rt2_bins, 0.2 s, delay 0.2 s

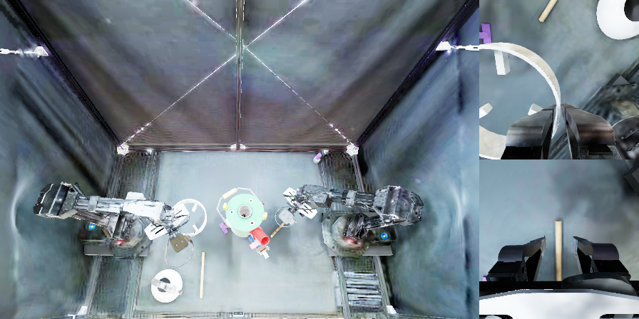R 97 -255 61, -1 0 -100, -72 -70 1, 35. L -17 246 221, 0 2 -100, -60 80 2, 3. Camera -248 10 1228, 45 -1 -89, 0 -100 1

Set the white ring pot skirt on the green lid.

0 128 128 128 128 128 128 112 130 104 155 128 127 126 255
